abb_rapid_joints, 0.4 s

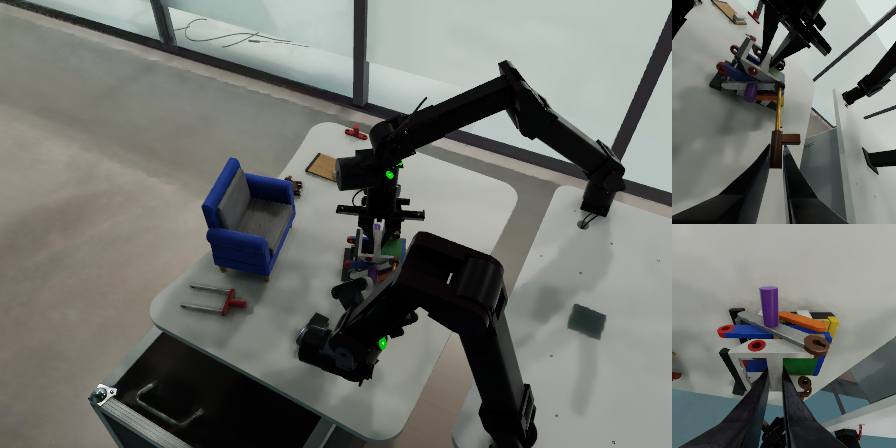R joints 37 139 119 -66 -9 108, 361 31 85, -7 16 -98, -93 -38 0, 14. L joints 5 110 45 -27 67 53, 273 166 85, 5 -91 -40, -75 -30 59, 14. Camera 58 757 1024, 32 -58 -75, -88 -48 0
T_ROB_R: MoveAbsJ [37.1,139.0,119.4,-65.9,-9.2,107.6], vmax, fine, tool0;
T_ROB_R: g_MoveTo 13.8;
T_ROB_L: MoveAbsJ [5.5,110.0,44.5,-26.7,66.7,53.3], vmax, fine, tool0;
T_ROB_L: g_MoveTo 13.8;

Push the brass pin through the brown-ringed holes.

T_ROB_R: MoveAbsJ [37.1,139.0,120.2,-66.6,-9.2,107.5], vmax, fine, tool0;
T_ROB_R: g_MoveTo 0.0;
T_ROB_L: MoveAbsJ [4.9,109.8,44.4,-25.6,66.8,52.0], vmax, fine, tool0;
T_ROB_L: g_MoveTo 0.0;
